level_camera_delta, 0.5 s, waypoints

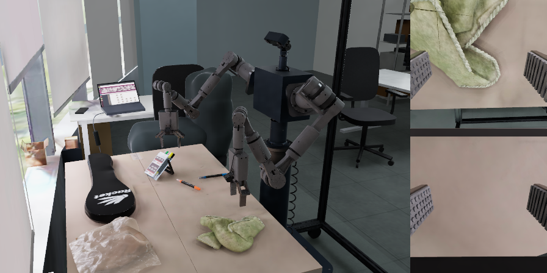R -180 759 1917, 4 100 -2, -99 4 15, 81. L 124 734 1305, 2 100 -1, -30 1 95, 81. Camera 847, 0 34 94, 100 0 0

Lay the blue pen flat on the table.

R595510392496396502500
